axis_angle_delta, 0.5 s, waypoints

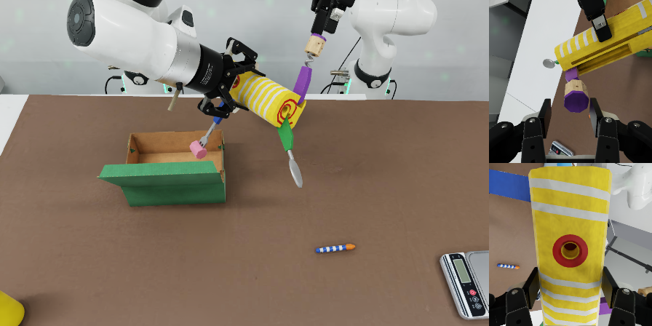R 506 -22 376, -32 67 -66, -55 43 71, 68. L 451 105 481, 68 -29 -68, -73 -29 -61, 45. Camera 1064 -33 896, -59 -1 -81, -1 100 0

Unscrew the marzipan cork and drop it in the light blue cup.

right position: 0.0 0.0 0.0; rotation: -0.66 -0.72 -0.23 0.1; gripper: 2.8
left position: 0.7 -1.2 -1.2; rotation: 0.63 -0.28 -0.73 18.5; gripper: 4.6
